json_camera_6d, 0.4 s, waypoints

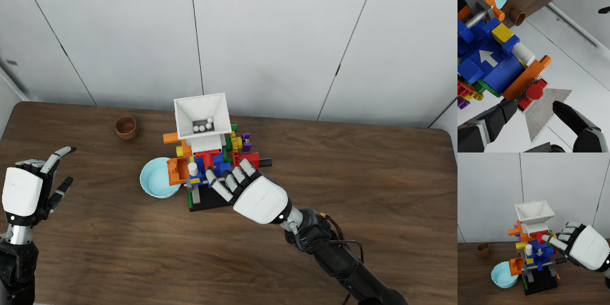R -22 44 765, -56 -58 59, -64 -15 -76, 39, tips -6 126 182, -7 184 178, -16 123 108, -30 128 112, -51 130 118. L -350 34 827, 51 -31 81, 29 -82 -49, 72, tips 53 115 170, 49 207 163, 39 129 100, 54 131 101, 76 130 103. Camera 1005, 0 -44 -90
{"right": {"position": [-0.022, 0.044, 0.765], "rotation": [-0.527, 0.799, 0.291, -0.639, -0.146, -0.755], "gripper": 0.039, "thumb": [-0.006, 0.126, 0.182], "index": [-0.007, 0.184, 0.178], "middle": [-0.016, 0.123, 0.108], "ring": [-0.030, 0.128, 0.112], "little": [-0.051, 0.130, 0.118]}, "left": {"position": [-0.350, 0.034, 0.827], "rotation": [-0.812, -0.483, 0.327, 0.289, -0.820, -0.494], "gripper": 0.072, "thumb": [0.053, 0.115, 0.170], "index": [0.049, 0.207, 0.163], "middle": [0.039, 0.129, 0.100], "ring": [0.054, 0.131, 0.101], "little": [0.076, 0.130, 0.103]}}

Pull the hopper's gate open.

{"right": {"position": [-0.041, 0.021, 0.787], "rotation": [-0.527, 0.801, 0.285, -0.639, -0.153, -0.754], "gripper": 0.038, "thumb": [-0.006, 0.127, 0.182], "index": [-0.007, 0.183, 0.178], "middle": [-0.016, 0.123, 0.108], "ring": [-0.030, 0.128, 0.112], "little": [-0.051, 0.130, 0.118]}, "left": {"position": [-0.350, 0.034, 0.827], "rotation": [-0.812, -0.482, 0.328, 0.288, -0.820, -0.494], "gripper": 0.079, "thumb": [0.053, 0.115, 0.170], "index": [0.049, 0.207, 0.163], "middle": [0.039, 0.129, 0.100], "ring": [0.054, 0.131, 0.101], "little": [0.076, 0.130, 0.103]}}
